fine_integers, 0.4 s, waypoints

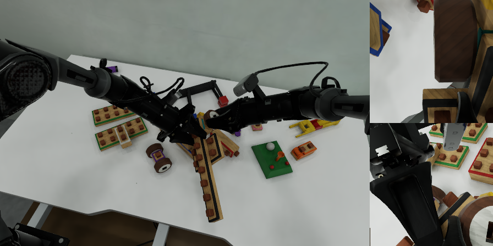R 379 -28 168, 5 85 -52, 88 -28 -38, 51. L 326 9 143, -6 -84 -53, 18 -53 83, 31. Camera 21 -22 643, 56 12 -82, 21 -98 0
37870,-2811,16825,-18963,-11026,-6777,5136,32617,904,14268,21298,1594,-1780,3126

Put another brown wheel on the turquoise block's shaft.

37744,-2409,16148,-19013,-11059,-6796,1020,32624,894,14275,21282,1552,-1777,0
